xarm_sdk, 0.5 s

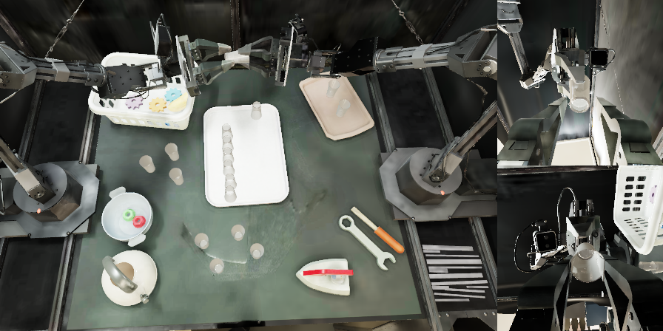R 245 -17 251, 18 98 -1, 0 -1 -100, 32. L 243 17 255, 13 -98 17, 99 14 0, 46. Camera -295 -3 842, 41 -2 -91, -5 -100 0
right.set_servo_cartesian([245.3, -17.0, 250.8, -90.5, 0.0, -10.5])
right.set_gripper_position(445)
left.set_servo_cartesian([243.0, 17.5, 255.1, 1.3, 80.0, -80.9])
left.set_gripper_position(641)

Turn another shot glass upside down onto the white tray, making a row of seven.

right.set_servo_cartesian([244.8, -15.0, 253.9, -89.9, -0.4, -10.4])
right.set_gripper_position(366)
left.set_servo_cartesian([243.4, 17.5, 255.5, 1.5, 79.8, -80.6])
left.set_gripper_position(575)
